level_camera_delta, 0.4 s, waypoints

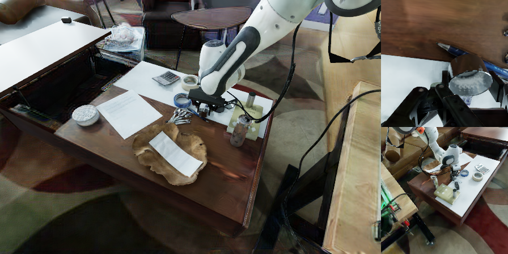R 92 646 645, 0 100 0, -95 0 31, 53. Camera 673, 3 76 64, 100 -4 0

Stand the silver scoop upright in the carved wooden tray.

R490416479500500500460
